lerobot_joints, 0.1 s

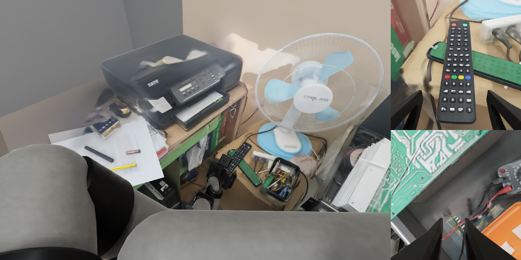R joints 56 31 97 -125 2 42 -98, 129 -566 150, 50 4 -87, 9 -100 1, 24. L joints 10 -28 21 -42 -57 -30 -17, 515 -93 -155, 75 -54 -39, -59 -81 -1, 70. Torso joints 449. Base. Camera 58 59 578, 68 -1 -73, 1 -100 2
{"right_j1.pos": 56.0, "right_j2.pos": 30.8, "right_j3.pos": 97.4, "right_j4.pos": -124.7, "right_j5.pos": 1.9, "right_j6.pos": 42.3, "right_j7.pos": -97.5, "right_grip.pos": 26, "left_j1.pos": 9.8, "left_j2.pos": -27.8, "left_j3.pos": 20.7, "left_j4.pos": -41.9, "left_j5.pos": -57.2, "left_j6.pos": -30.2, "left_j7.pos": -17.1, "left_grip.pos": 77, "t1.pos": 448.5, "forward.pos": 0.0, "left.pos": 0.0, "turn_left.pos": 0.0}

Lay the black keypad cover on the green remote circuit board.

{"right_j1.pos": 56.0, "right_j2.pos": 30.2, "right_j3.pos": 96.3, "right_j4.pos": -124.7, "right_j5.pos": 1.9, "right_j6.pos": 41.5, "right_j7.pos": -96.6, "right_grip.pos": 27, "left_j1.pos": 9.9, "left_j2.pos": -27.6, "left_j3.pos": 20.7, "left_j4.pos": -41.9, "left_j5.pos": -57.2, "left_j6.pos": -30.2, "left_j7.pos": -17.2, "left_grip.pos": 78, "t1.pos": 456.2, "forward.pos": 0.0, "left.pos": 0.0, "turn_left.pos": 0.0}
